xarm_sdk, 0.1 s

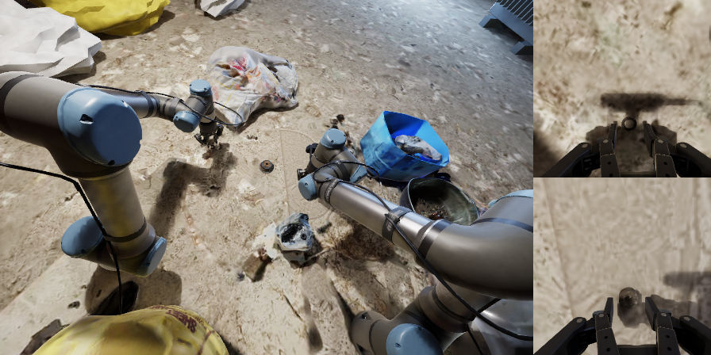R 495 -134 35, 0 0 -100, 26 -97 0, 46. L 548 360 31, 0 0 -100, 82 -57 0, 41. Camera 1 0 850, 49 6 -87, 29 -95 10
right.set_servo_cartesian([495.3, -134.3, 34.6, 180.0, 0.1, 14.8])
right.set_gripper_position(451)
left.set_servo_cartesian([548.1, 359.8, 31.4, -180.0, -0.3, 55.1])
left.set_gripper_position(393)

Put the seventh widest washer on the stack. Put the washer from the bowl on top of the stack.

right.set_servo_cartesian([494.9, -133.6, 32.7, 179.9, 0.3, 14.8])
right.set_gripper_position(456)
left.set_servo_cartesian([548.1, 359.8, 26.6, -180.0, -0.3, 55.2])
left.set_gripper_position(397)
